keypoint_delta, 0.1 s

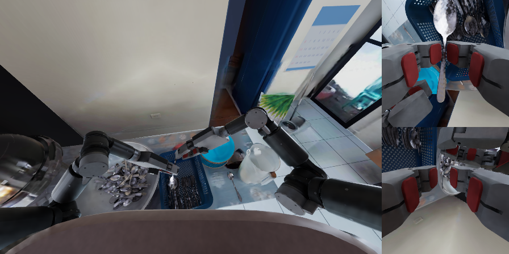R -59 628 317, -73 69 -5, -66 -72 -23, 30. L -89 690 256, 47 88 9, -85 43 30, 11. Base. Head 0 50. Camera 933, 0 77 63, 100 0 0

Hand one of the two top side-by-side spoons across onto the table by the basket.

R496503500502504500497497498 L500500500504498499496502501 B500500500
